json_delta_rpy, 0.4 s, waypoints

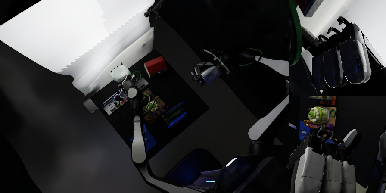R 407 -291 158, 34 4 -94, 11 -99 0, 26, tips 40 97 67, 43 45 73, 23 74 5, 38 72 -9, 49 71 -26. L 624 0 113, -3 -60 -80, 100 -5 0, 6, tips 34 -88 71, 34 -55 72, 17 -76 7, 31 -76 -4, 42 -79 -24. Camera 215 248 1392, 21 -19 -96, -68 -74 0

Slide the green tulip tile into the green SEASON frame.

{"right": {"position": {"x": -0.2, "y": 0.0, "z": 0.2}, "grip": 0.34, "thumb": {"thumb_x": 0.0, "thumb_y": -0.2, "thumb_z": -0.1}, "index": {"index_x": 0.0, "index_y": 0.3, "index_z": -0.1}}, "left": {"position": {"x": -0.6, "y": -2.7, "z": -1.0}, "rotation": {"roll": 0.6, "pitch": 0.0, "yaw": 0.3}, "grip": 0.00, "thumb": {"thumb_x": 0.0, "thumb_y": -0.2, "thumb_z": 0.1}, "index": {"index_x": 0.0, "index_y": 0.1, "index_z": 0.1}, "middle": {"middle_x": -0.1, "middle_y": 0.0, "middle_z": -0.1}, "little": {"little_x": -0.1, "little_y": 0.0, "little_z": -0.1}}}
